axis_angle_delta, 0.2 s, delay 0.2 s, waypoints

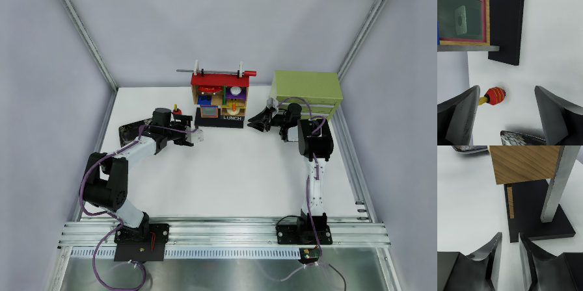R 488 -130 59, 16 99 0, 99 -16 -1, 23. L 416 148 121, 57 -61 -55, -71 -2 -71, 72. Camera -174 2 951, 51 1 -86, 1 -100 -1

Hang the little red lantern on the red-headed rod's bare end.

right position: -0.6 -1.6 3.4; rotation: 0.01 -0.30 -0.96 5.1; gripper: 2.2
left position: -0.1 3.1 -1.0; rotation: -0.68 0.64 0.36 11.2; gripper: 7.2
